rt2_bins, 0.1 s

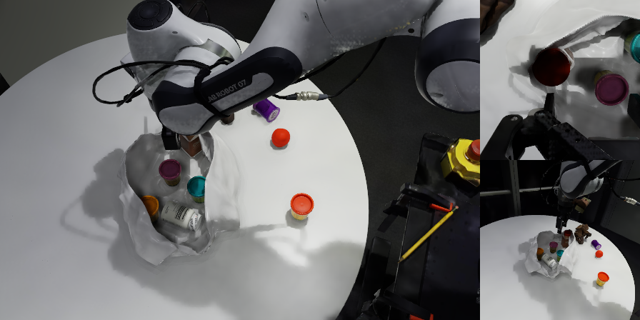R 720 -21 144, 2 -3 -100, -40 91 -4, 72. Camera 391 425 972, 18 -46 -87, -93 -37 0

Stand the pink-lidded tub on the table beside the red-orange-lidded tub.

0 129 133 127 129 128 131 38
